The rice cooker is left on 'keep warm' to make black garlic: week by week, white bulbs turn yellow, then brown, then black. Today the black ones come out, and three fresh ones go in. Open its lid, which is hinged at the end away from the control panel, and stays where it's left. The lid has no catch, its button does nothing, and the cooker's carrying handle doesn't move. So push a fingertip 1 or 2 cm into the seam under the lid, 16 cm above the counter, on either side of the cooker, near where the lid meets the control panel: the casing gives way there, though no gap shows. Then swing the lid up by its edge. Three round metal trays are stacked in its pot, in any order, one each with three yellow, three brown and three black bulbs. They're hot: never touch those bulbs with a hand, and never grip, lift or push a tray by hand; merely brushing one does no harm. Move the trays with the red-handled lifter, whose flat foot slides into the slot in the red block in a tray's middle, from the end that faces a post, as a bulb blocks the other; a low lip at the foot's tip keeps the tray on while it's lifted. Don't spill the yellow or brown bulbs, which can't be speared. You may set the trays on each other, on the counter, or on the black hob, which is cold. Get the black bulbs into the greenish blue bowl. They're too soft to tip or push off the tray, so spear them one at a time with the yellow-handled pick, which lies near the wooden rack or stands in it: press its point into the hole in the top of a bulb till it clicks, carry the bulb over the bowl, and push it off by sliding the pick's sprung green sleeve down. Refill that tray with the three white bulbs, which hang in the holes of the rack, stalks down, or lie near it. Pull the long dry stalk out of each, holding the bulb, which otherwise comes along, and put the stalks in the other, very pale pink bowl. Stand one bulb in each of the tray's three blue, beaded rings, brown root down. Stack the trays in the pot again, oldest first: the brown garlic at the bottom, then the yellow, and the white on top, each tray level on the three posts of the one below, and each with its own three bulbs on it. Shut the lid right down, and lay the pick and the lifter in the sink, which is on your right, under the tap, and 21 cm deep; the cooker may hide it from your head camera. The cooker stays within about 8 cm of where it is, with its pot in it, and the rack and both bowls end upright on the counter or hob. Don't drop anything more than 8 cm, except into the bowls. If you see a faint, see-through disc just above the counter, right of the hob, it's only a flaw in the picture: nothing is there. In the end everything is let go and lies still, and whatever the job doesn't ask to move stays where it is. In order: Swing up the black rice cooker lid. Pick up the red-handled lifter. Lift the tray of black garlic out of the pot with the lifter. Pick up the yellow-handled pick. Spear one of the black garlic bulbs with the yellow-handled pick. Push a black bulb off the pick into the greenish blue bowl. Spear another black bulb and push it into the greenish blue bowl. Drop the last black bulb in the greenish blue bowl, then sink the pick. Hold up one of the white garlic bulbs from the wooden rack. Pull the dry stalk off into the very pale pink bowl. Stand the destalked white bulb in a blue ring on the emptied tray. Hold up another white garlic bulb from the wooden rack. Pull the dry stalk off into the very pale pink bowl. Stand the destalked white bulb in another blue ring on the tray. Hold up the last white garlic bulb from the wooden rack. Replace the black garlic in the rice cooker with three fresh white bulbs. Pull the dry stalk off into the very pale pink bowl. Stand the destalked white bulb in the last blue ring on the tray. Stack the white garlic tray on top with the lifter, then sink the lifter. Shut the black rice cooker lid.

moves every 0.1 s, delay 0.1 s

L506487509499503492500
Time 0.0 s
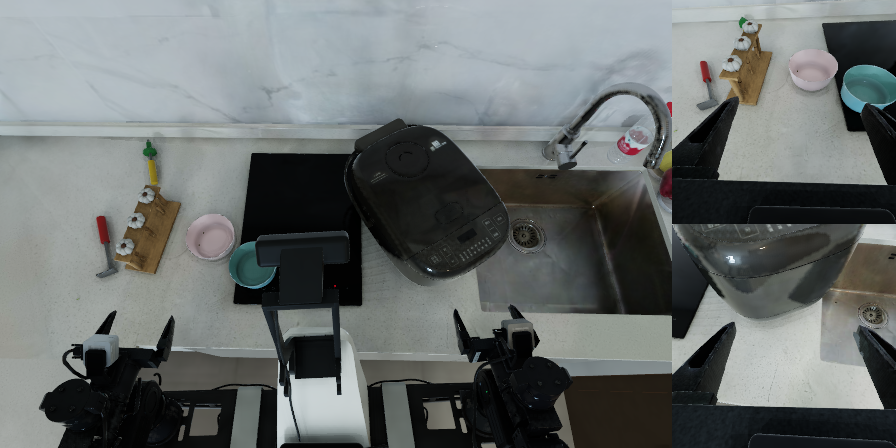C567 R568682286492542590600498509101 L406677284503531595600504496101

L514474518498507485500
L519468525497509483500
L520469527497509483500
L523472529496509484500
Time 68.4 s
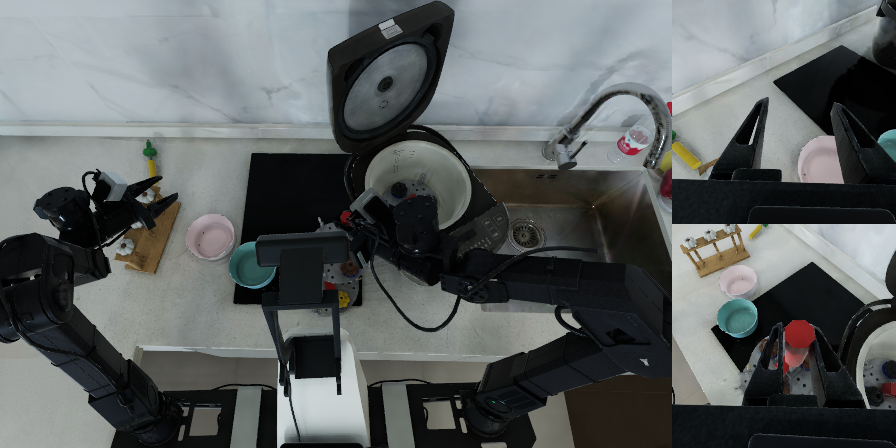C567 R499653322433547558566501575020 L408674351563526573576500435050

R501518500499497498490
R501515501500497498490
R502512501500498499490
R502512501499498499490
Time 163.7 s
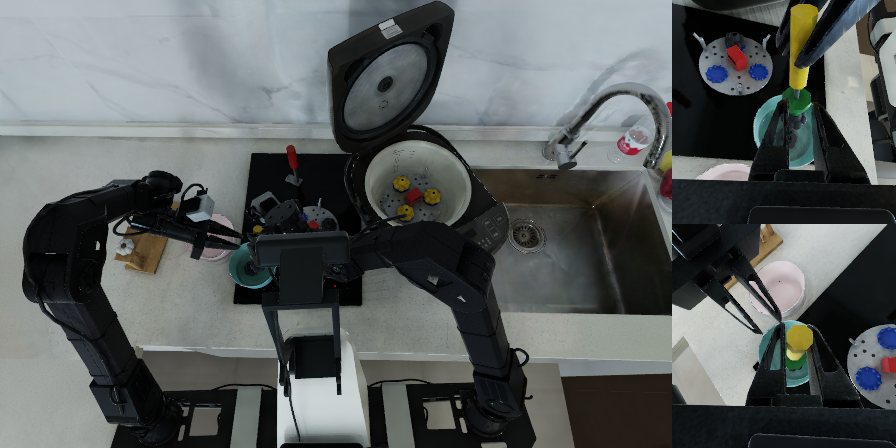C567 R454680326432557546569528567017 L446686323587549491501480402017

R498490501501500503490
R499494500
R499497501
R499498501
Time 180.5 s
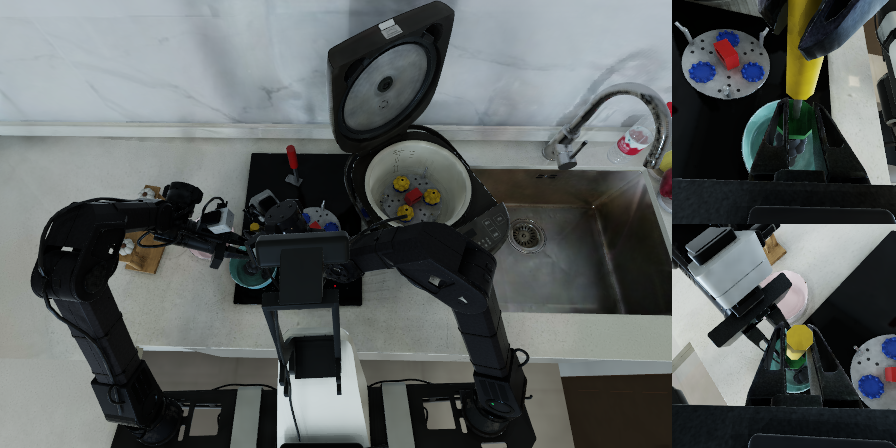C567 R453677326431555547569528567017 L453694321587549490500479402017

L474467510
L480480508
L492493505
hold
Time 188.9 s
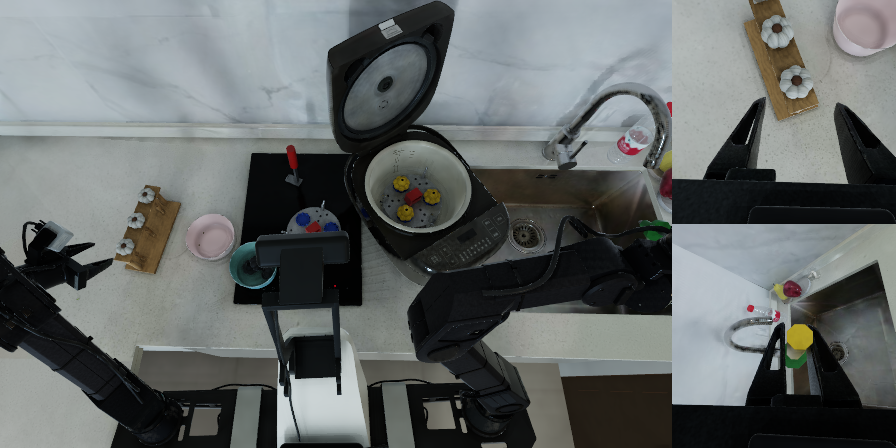C567 R627624295585541533492572431017 L372688319538570561585499448055

R518499479506511502490
R522504487505506504490
R530506491506505506490
R535508490506505507490
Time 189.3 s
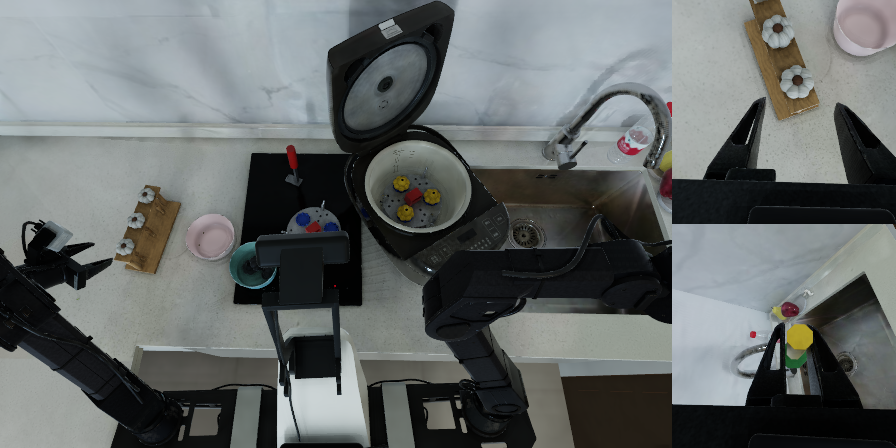C567 R635624288587542524480577440017 L372688319538570561585499448055

R533514500504499508490
R529518511502493508490
R528521517501490509490
R519515512501493506490
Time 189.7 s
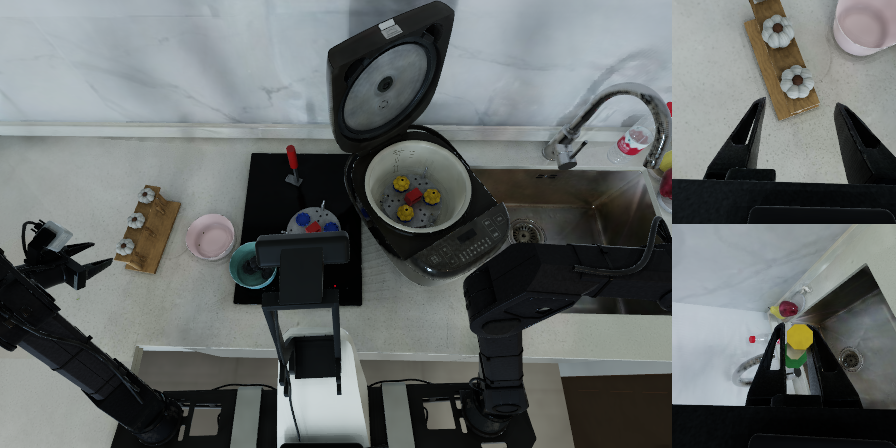C567 R647630289582550529473577443017 L372688319538570561585499448055

R517516514500493506490
R516520519500491507490
R520526523500490508490
R514521515500493506490
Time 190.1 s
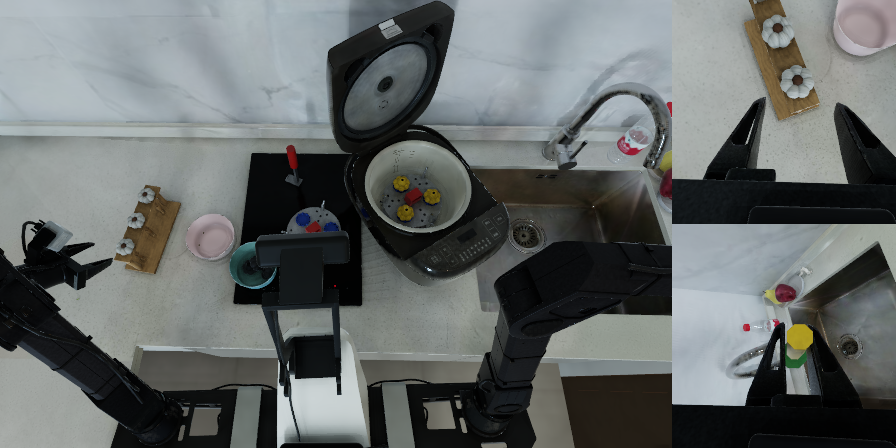C567 R654637296573557537472575440017 L372688319538570561585499448055

R511520516500493506490
R512523520501491506490
R514529524501490508490
R510523515500493506490
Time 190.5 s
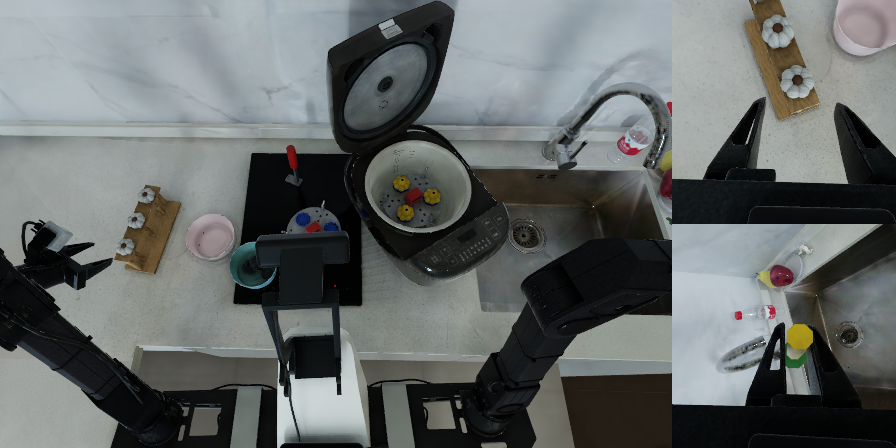C567 R658645303564562545472574438017 L372688319538570561585499448055

R508522517500493505490
R507525521500492506490
R508532525500490508490
R506524516500493506490
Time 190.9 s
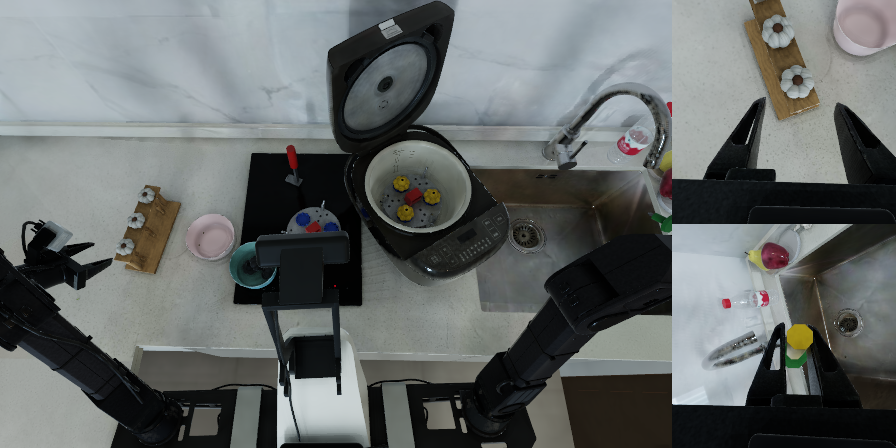C567 R661654310554567551472571436017 L372688319538570561585499448055

R504523516500493505490
R503525520500492505490
R503532524500491507490
R502525516500494506490
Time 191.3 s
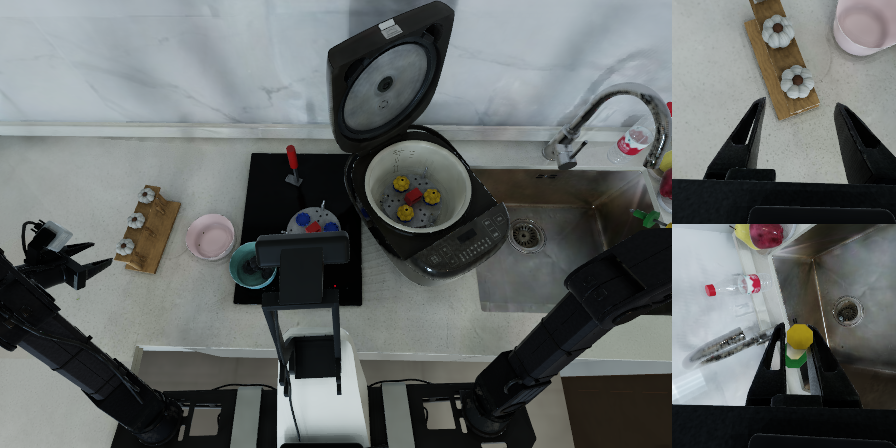C567 R663664317543571556473569433017 L372688319538570561585499448055

R500524516500494505490
R499527519500492505490
R498533523500490507490
R499526515500494506490
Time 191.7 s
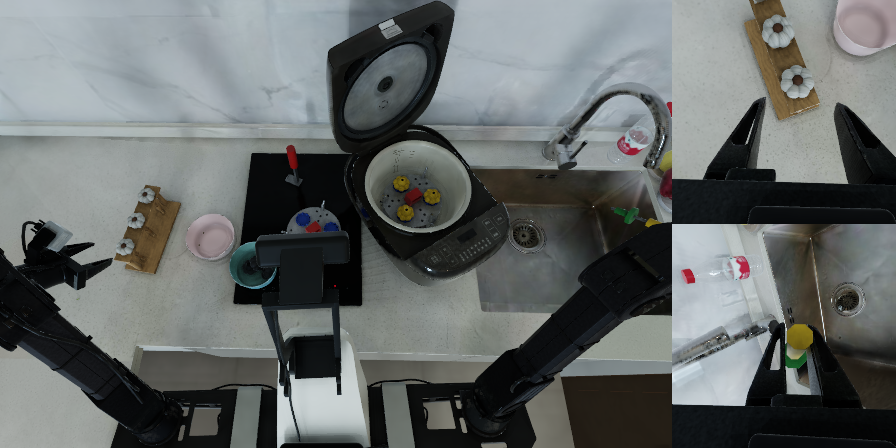C567 R663674324532574560474567431017 L372688319538570561585499448055

R497525515500494505490
R494527518500493505490
R492534521500491506490
R495526514500494505490
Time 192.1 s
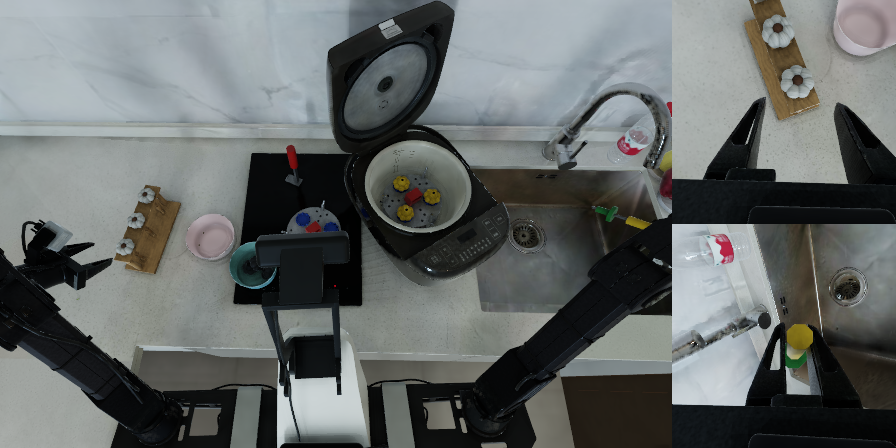C567 R661684330522576562475566429017 L372688319538570561585499448055

R494525513500494505490
R492527516500493505490
R489534520500492506490
R491526513499494505490
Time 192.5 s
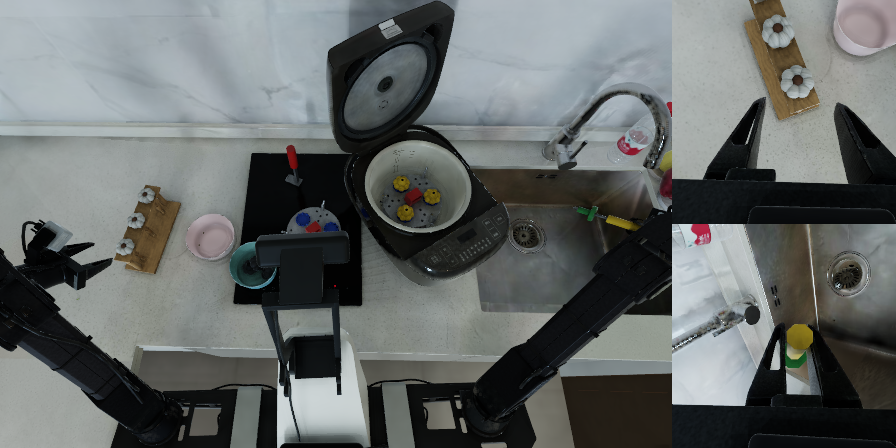C567 R658694335511577563477564427017 L372688319538570561585499448055

R490525512500494505490
R488527515500493506490
R485534517500492507490
R488526511499495505490
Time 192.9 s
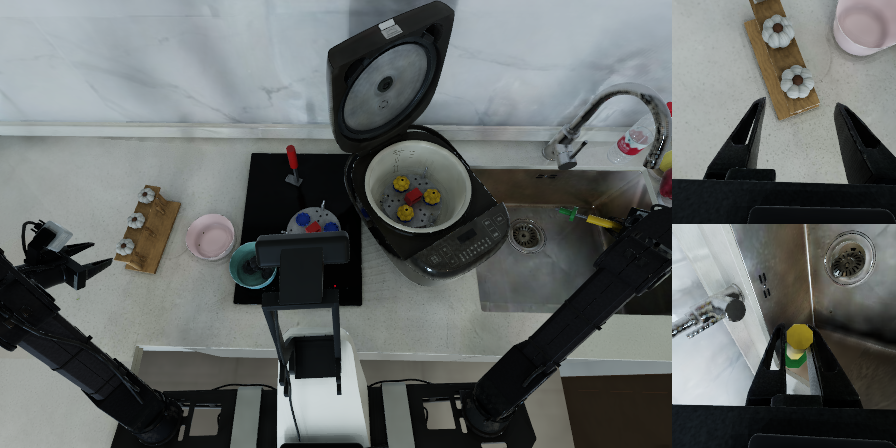C567 R654704341500577563478562425017 L372688319538570561585499448055

R487525510500495504490
R485527512500493505490
R480534513499492507490
R485527508499495506490
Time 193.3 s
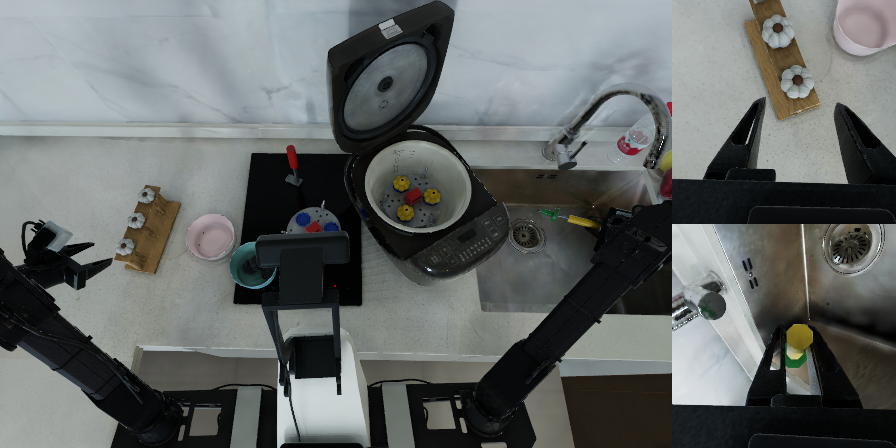C567 R649714345491577563481561423017 L372688319538570561585499448055

R485524508500495505490
R483526510500494505490
R478533511500493506490
R482526507499494505490
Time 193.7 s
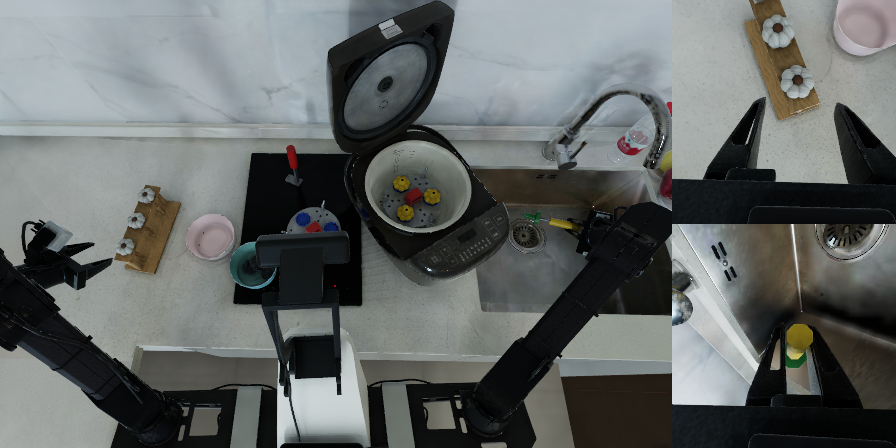C567 R643724348481577561481559421017 L372688319538570561585499448055

R482524506499495504490
R480525507500494505490
R475530508500493506490
R481525504499495505490
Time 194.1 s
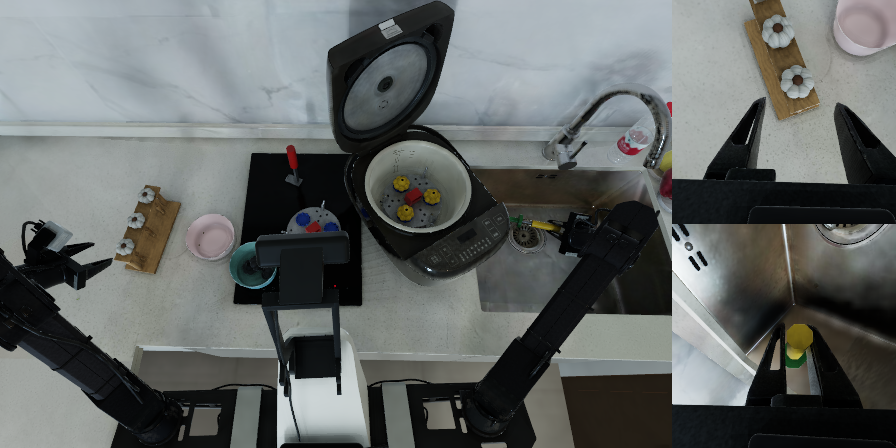C567 R636734351472575559484557420017 L372688319538570561585499448055

R482524503499495505490
R480526504500494505490
R476532504500494505490
R480525502499495504490
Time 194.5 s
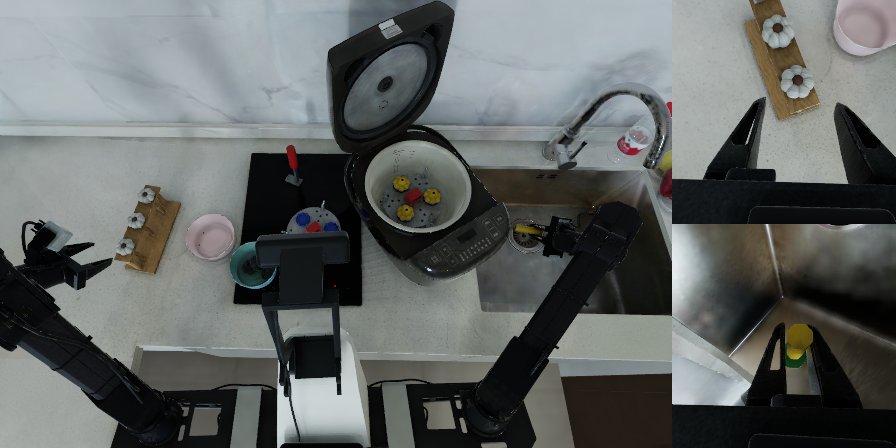C567 R629743352463574557486556418017 L372688319538570561585499448055

R487526501499497503490
R491531502500498503490
R490537501500498503490
R490529499499499503490
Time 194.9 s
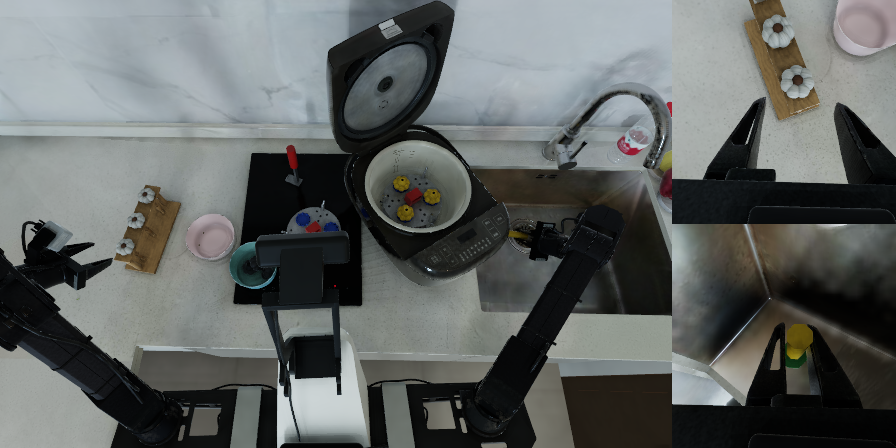C567 R625754353459573555487555417017 L372688319538570561585499448055

R494524499
R499520501
R499520501
R497519499
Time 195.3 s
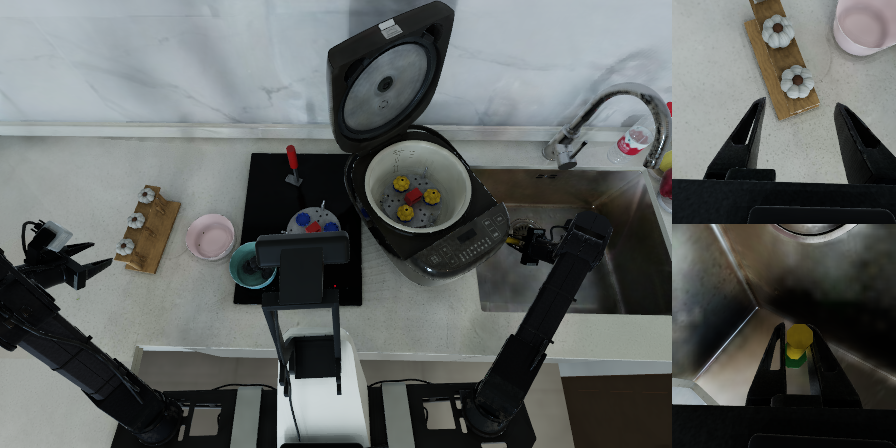C567 R624763352457572555486554417017 L372688319538570561585499448055

R497515500
R498509501
R498508501
R498508501
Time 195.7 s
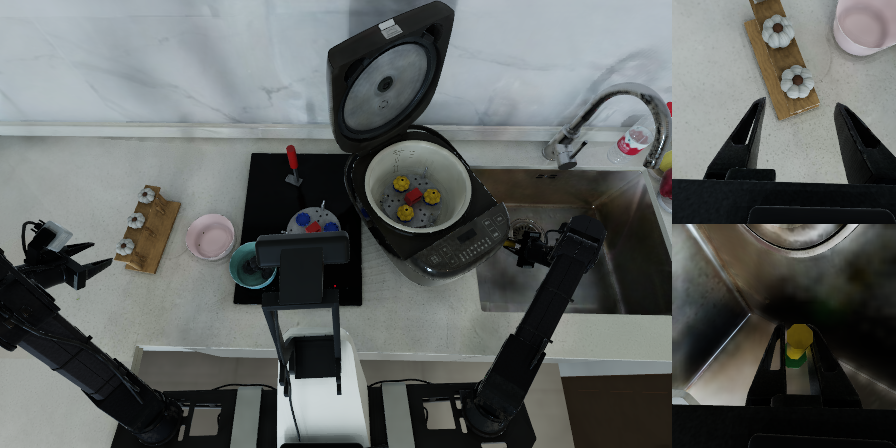C567 R623768352457572554486554417017 L372688319538570561585499448055

R498509500
R497510499
R498510500
R498507500
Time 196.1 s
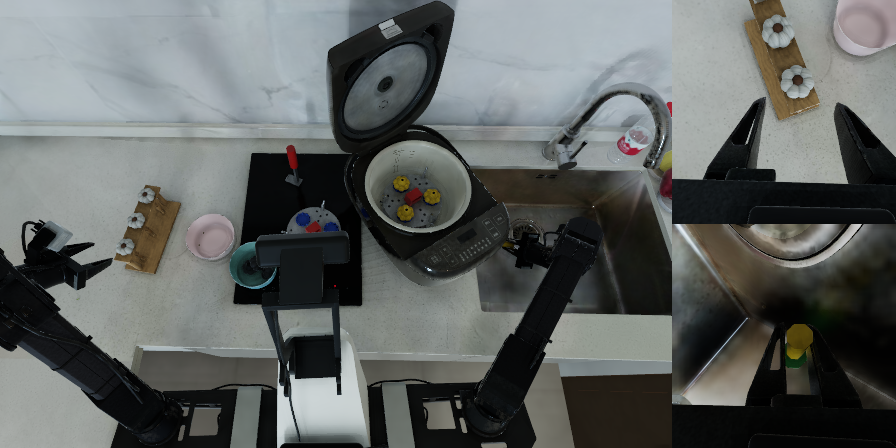C567 R623770352457572555486554417017 L372688319538570561585499448055

R498504500499499500533
R498502501499499500533
R498501501500500500526
R497501500500500500508
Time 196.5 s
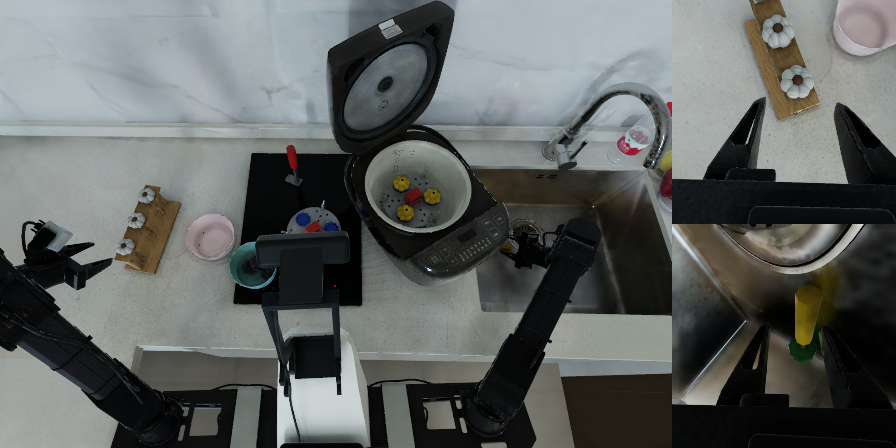C567 R624771352457572554486554417045 L372688319538570561585499448055

R497502499
R498502499
R499501500
hold
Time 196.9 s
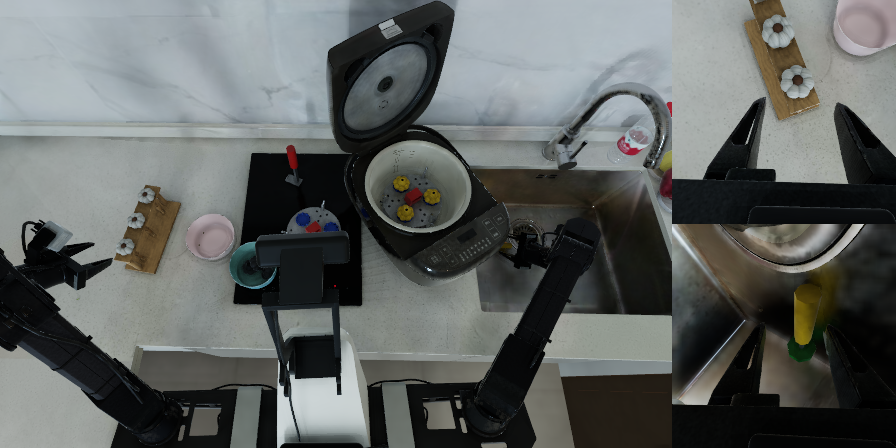C567 R623772352456572554486554417049 L372688319538570561585499448055

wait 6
R505487494 L506511505
R510474489500499499500 L511521511
R512473491 L514519508
R512468495 L512515507500502499496
R506465495 L509515508
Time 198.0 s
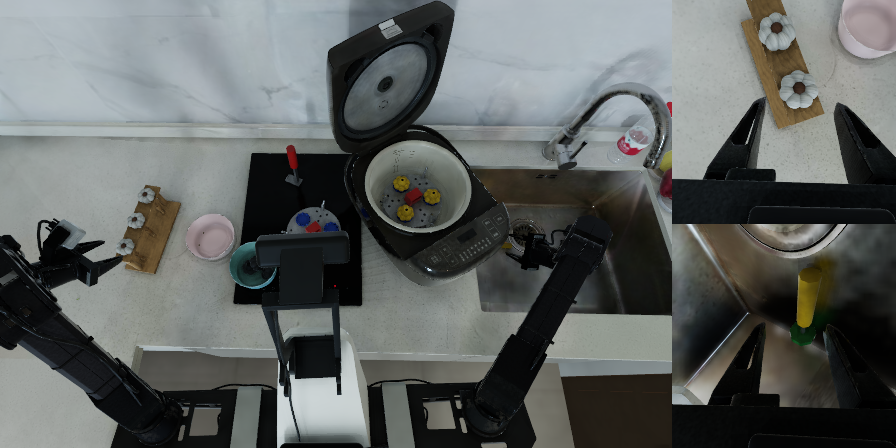C567 R625765349457573553487553416049 L374694322537570561586500448054

R504464496 L509516508
R506461499 L509513506
R504460499 L508510505
R503458500 L508509506
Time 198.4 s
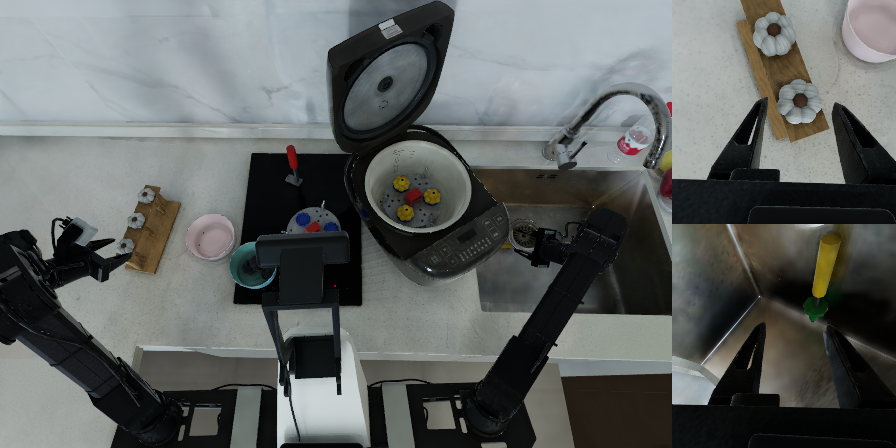C567 R626752348457573553487553416049 L376699325537570561585500448051

R503470500 L506507504
R500471496500501499490 L504504501499501499460
R496468492499501500490 L502502499499500500460
R496461491498500500494 L502501500500500500463
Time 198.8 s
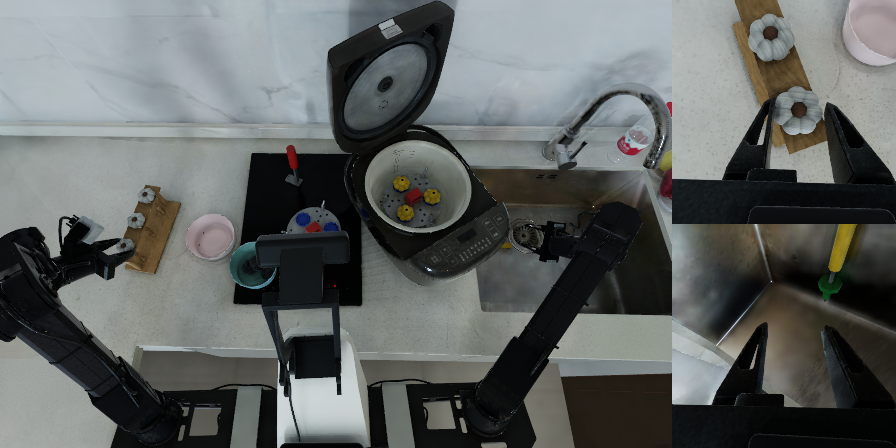C567 R625741347457573552487552416043 L377701327538570561585499448038

R492465486497500499500 L502501500500500500463
R485472479495501499500 L502501499499500500463
R480477474493501500500 L502501499
R487484482495500500500
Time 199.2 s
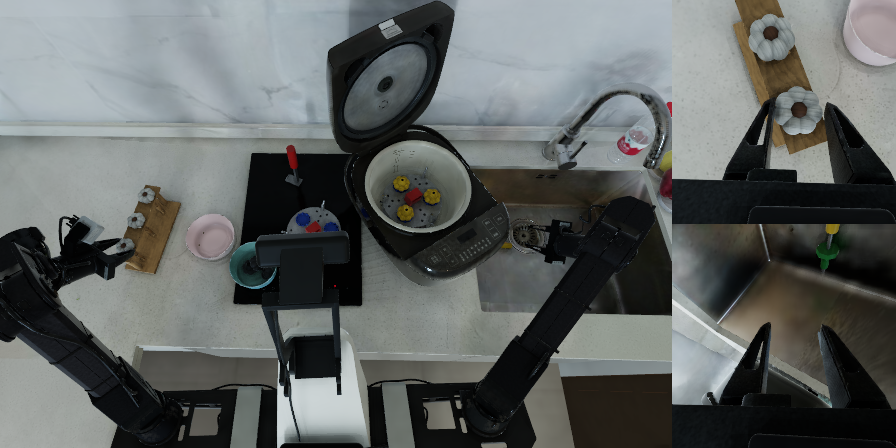C567 R621729341457576548487548413040 L377701327537570561585500448038

R482480477494500499500 L500484500
R473474468491500498500 L500468499501501500490
R469471467492500499500 L497462502
R473475474494500499500 L495465503503499502490
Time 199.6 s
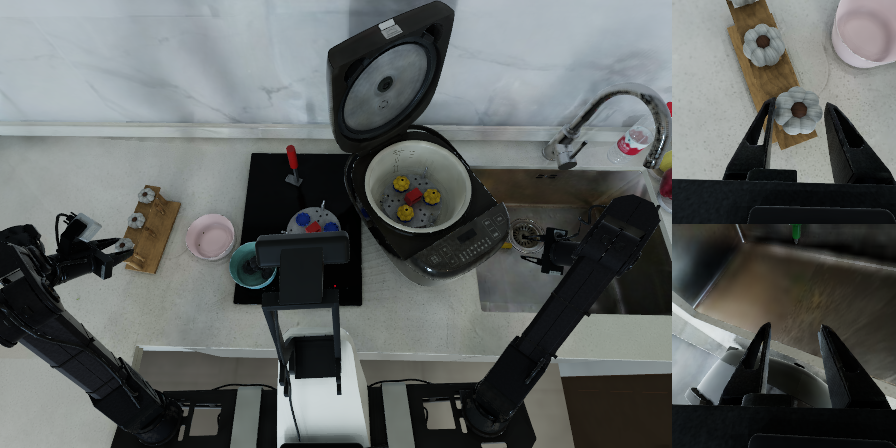C567 R612721331458582540488538408040 L379695326539571559585497447038

R476480476494500499500 L496470502
R483486483496500500500 L496478502
R482485485496500499500 L497479503502499500490
R479484481494500499500 L499477503501498499490
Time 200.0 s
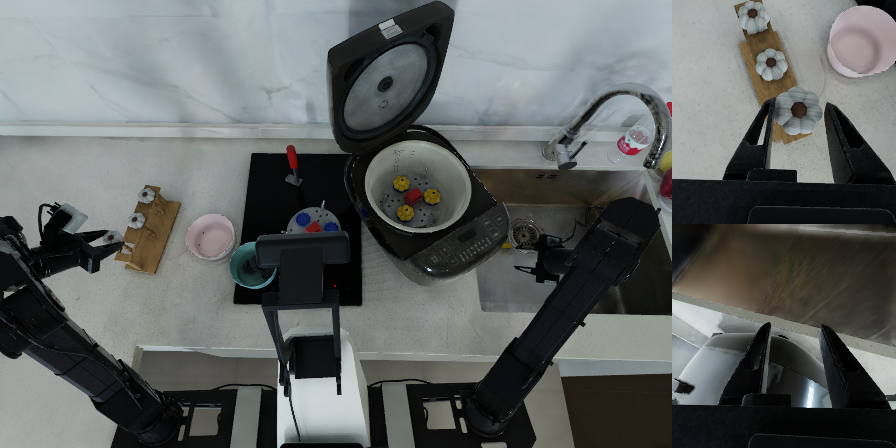C567 R604715322459585533488531406040 L379686326539570559585497448038

R474480477494500499500 L499473503501498499490
R482486485496500499500 L499479503
R481487485496500499500 L503488505501497496490
R477486482495499499500 L508494507500495492490
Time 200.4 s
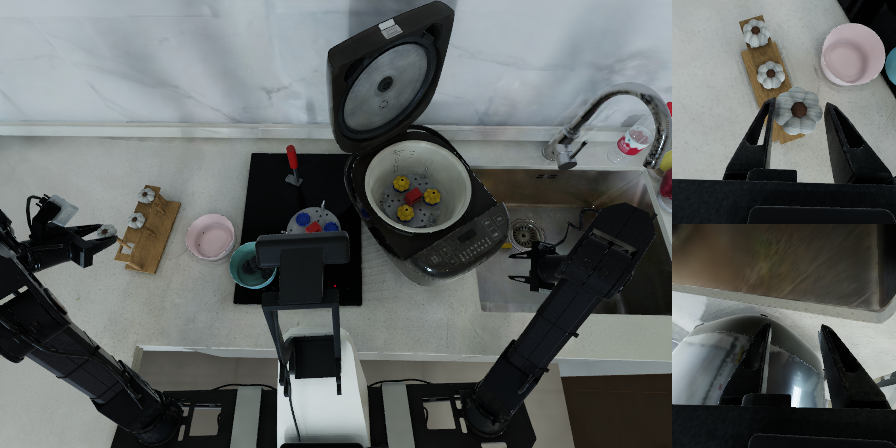C567 R597709315460588526488524404040 L379679327540569560586494450038

R472481478495499499500 L512496507500495491490
R481487485497499499500 L509498504500497494490
R481487485496499500500 L509499504500497494490
R477485482495499500500 L510499505499496492490
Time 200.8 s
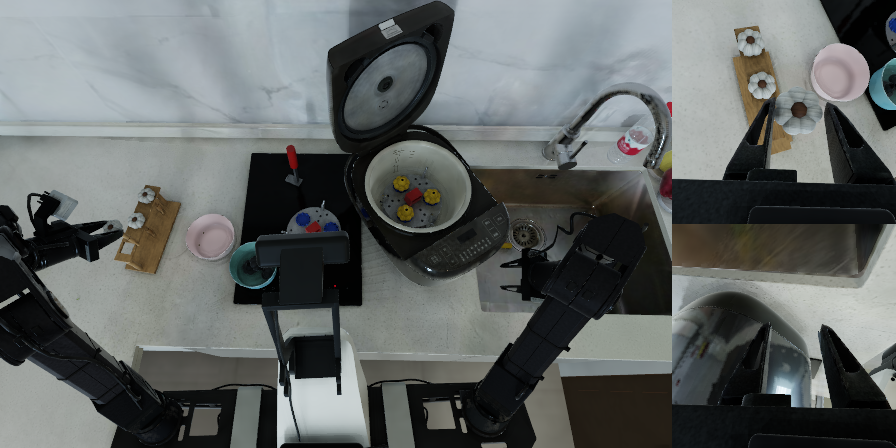C567 R588704307461590520489517402040 L383679329543566562588483456038

R472481479494498499500 L512499506499496491490
R481487486497499499500 L508499504500497494490
R481487487497498500500 L508500504500498494490
R477485483495498500500 L510501505499496491490
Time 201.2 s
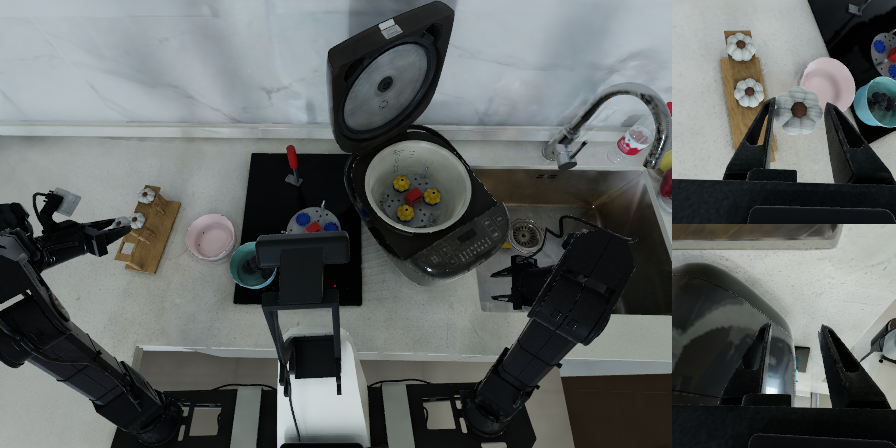C567 R580699301462591513491510401040 L386679331546562563588472462038

R472481480494498500500 L511503506498496490490
R480487487497498500500 L508502503499498494490
R480487488497497501500 L507502503499498494490
R476484485495497501500 L509503504498496491490
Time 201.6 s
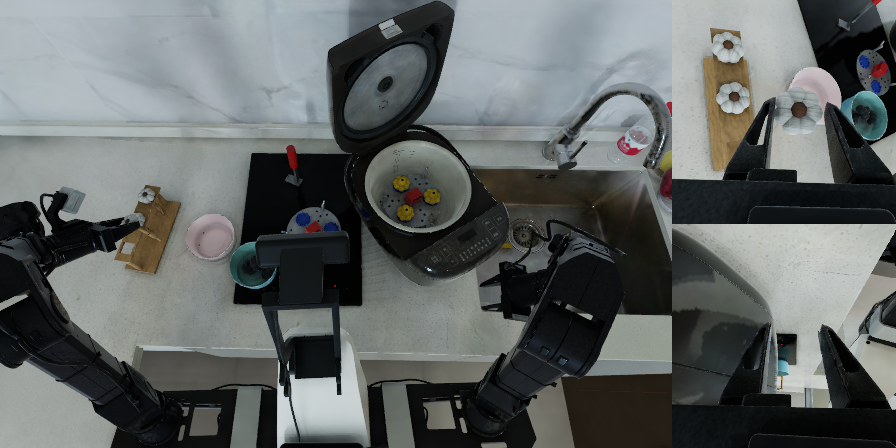C567 R572693294461592506493503400040 L390680333550558564586461468038

R471479483495497501500 L511504505498496490490
R481485490498497500500 L507503503499498494490
R480485493499496502500 L507503503499499494490
R475482492497497503500 L508504504498497491490
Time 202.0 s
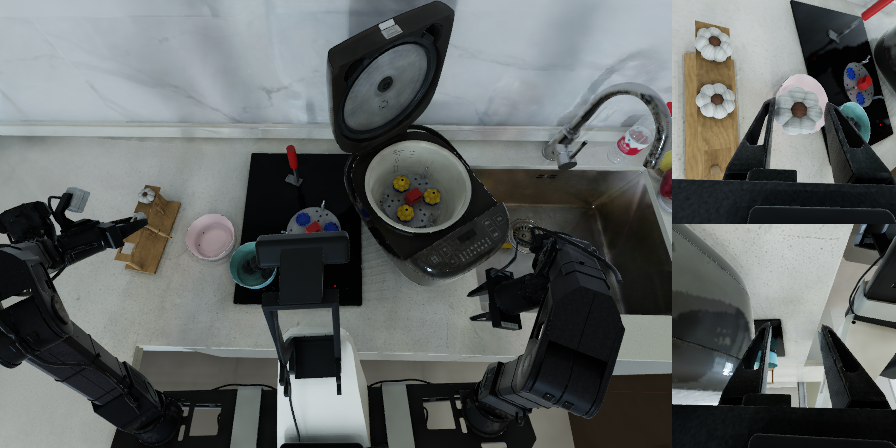C567 R563687288459591498495495400040 L393682335553554565583451474038

R470478490497495504500 L510505504497497489490
R479485494499495503500 L507503502498498493490
R478486498500495503500 L506503503498498493490
R472484500499496504500 L508503504497497491490
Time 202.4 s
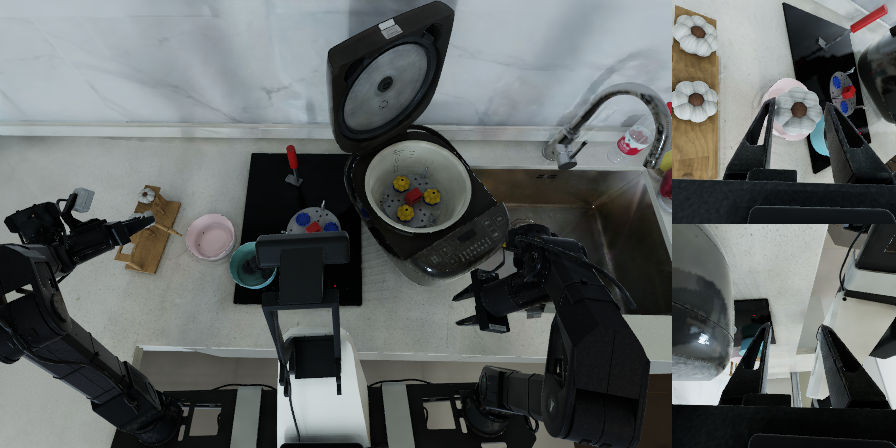C567 R553681285456589491498489401040 L396683337557550565577440479038

R465481501501494507500 L510505504497497490490
R476486501501495505500 L507503502498498494490
R476489504502495505500 L506503501498499494490
R471489508502497505500 L507503503497498491490
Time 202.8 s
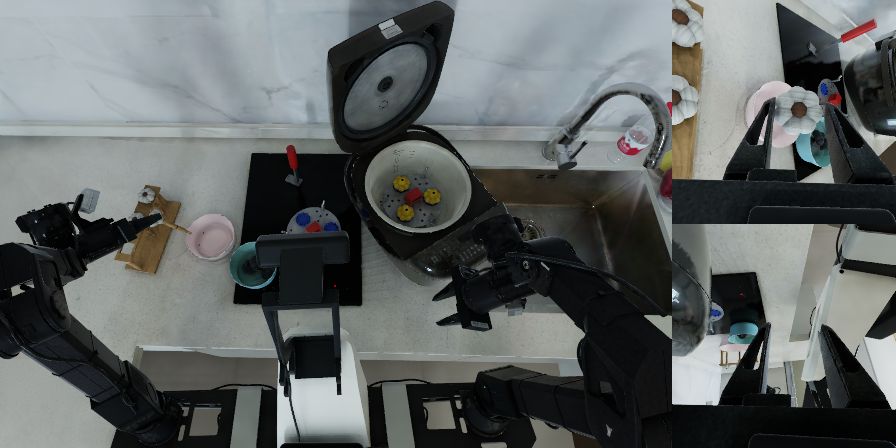C567 R543676284451586487502486401040 L399685338559546566570430485038

R464487510503496507500 L509505503496497489490
R475491506502496505500 L507503501498498493490
R475493508502497505500 L507503501498499494490
R470494512502499505500 L508503503497498491490
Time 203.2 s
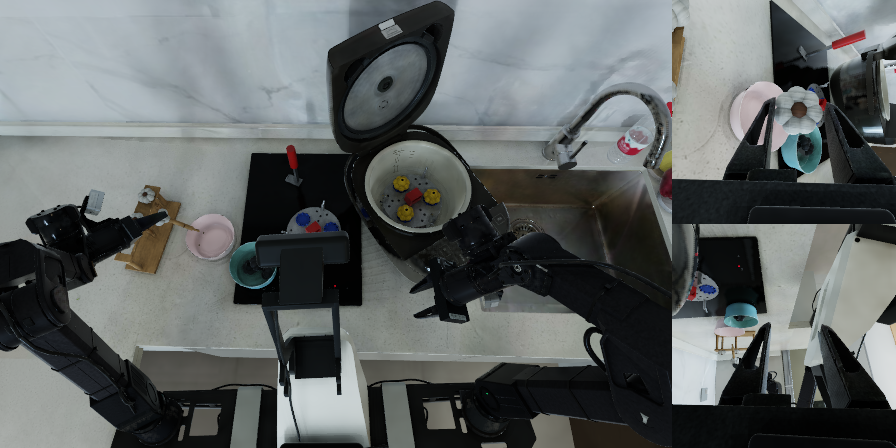C567 R532672287446583487505488401040 L402686339562542566562422491038

R464493514503498506500 L509505503496498490490
R475495509502498504500 L506504501497499494490
R475496510502498504500 L506503501497499493490
R470497514503500504500 L507502503496497491490
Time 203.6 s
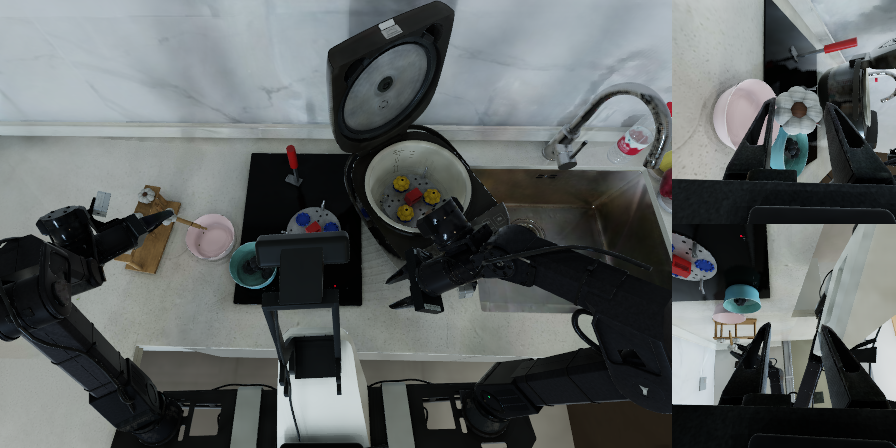C567 R521670291441580489507491401040 L405687340565537566552415497038

R464498516504500505500 L508505502496497490490
R476498510502499504500 L506504501498499494490
R476499510502499504500 L506504501497499494490
R471500514503500504500 L507502502496498492490
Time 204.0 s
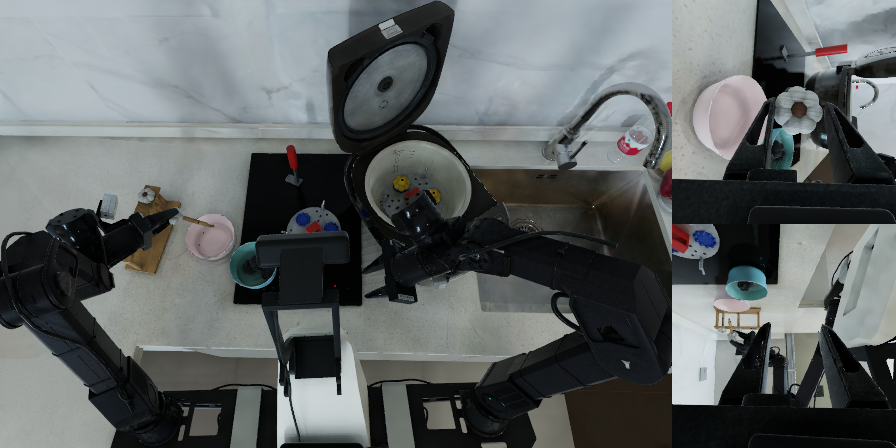C567 R510669296437577491507494400040 L408689341567533567541409503038

R465500517504500505500 L508503502496498491490
R476500511503500503500 L505502501497499494490
R476501511503501503500 L502501500
R471502514504501504500
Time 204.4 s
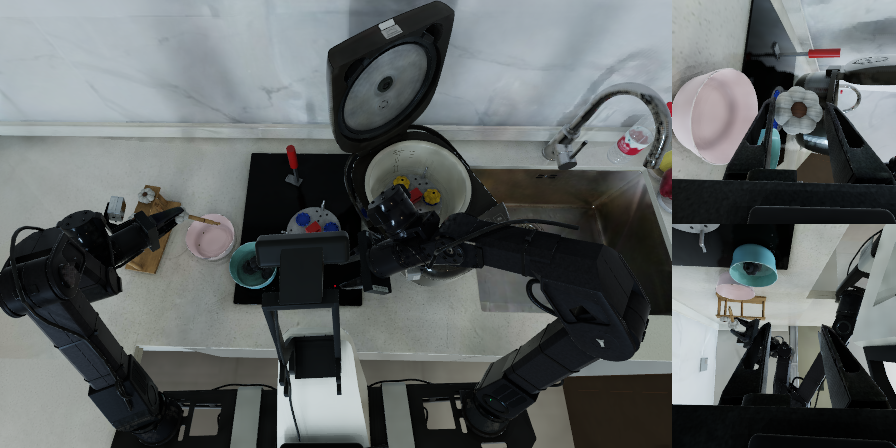C567 R499669300433574495507499400040 L411689342569529567532406509038

R465503517504501505500
R476503511502501503500
R476503512503501503500
R472503515504501504500
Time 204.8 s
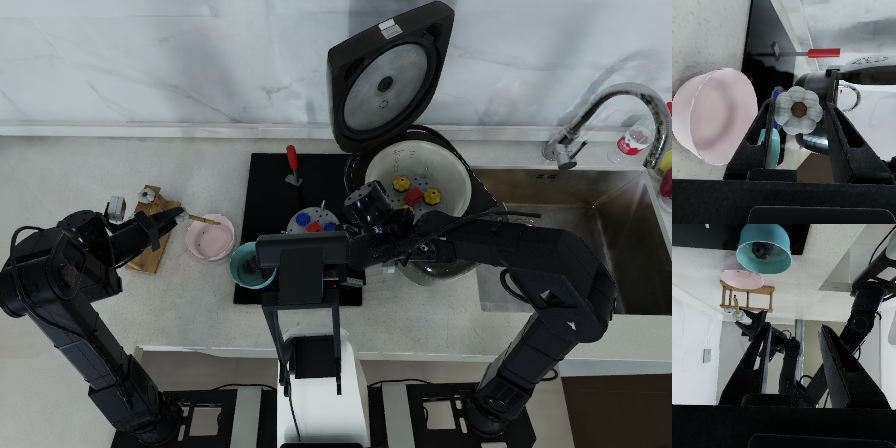C567 R488671305429571499505503400040 L411689342569529567532406509038

R466505518505501505500
R477505512503501503500
R477505512503501504500
R472505516504502505500
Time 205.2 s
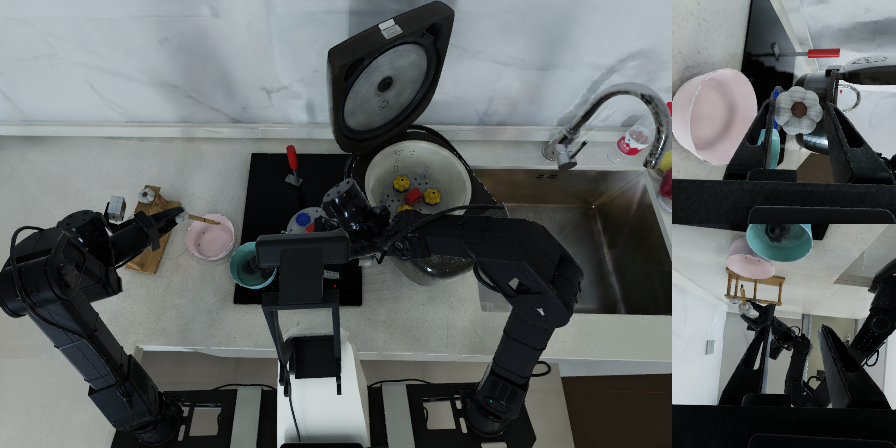C567 R477672310426567503503509400040 L411689342569529567532406509038

R466507518505502506500
R477506511503501503500
R478506512504501503500
R473506516505502505500
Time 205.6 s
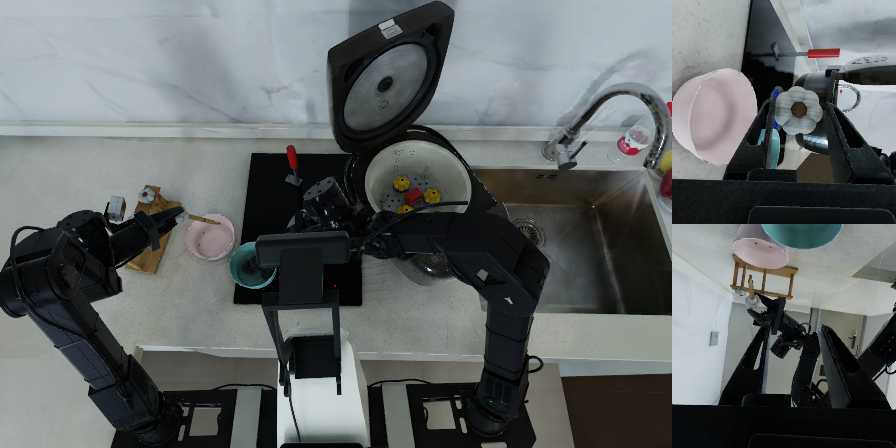C567 R467675316422562509500514401040 L411689342569529567532406509038

R467510518505502506500
R478509511503501503500
R478508513504501504500
R473507517506502506500
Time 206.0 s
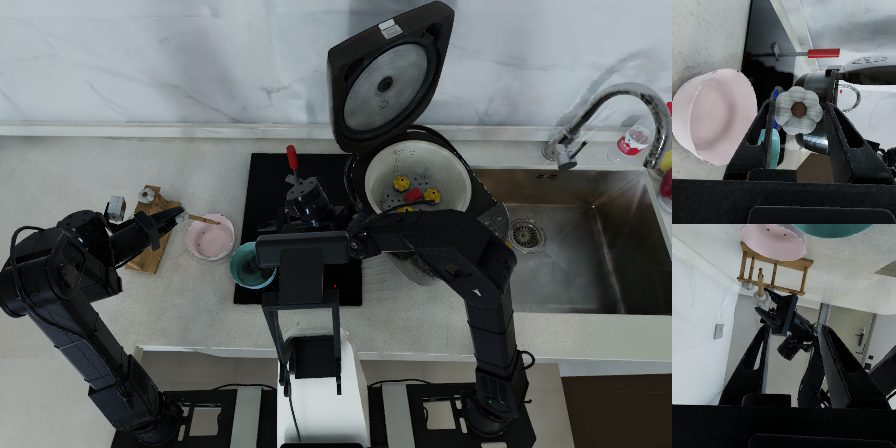C567 R457678321418556514497519402040 L411689342569529567532406509038

R468511519507502507500
R479511511504500503500
R480511513504501504500
R476509520506503506500
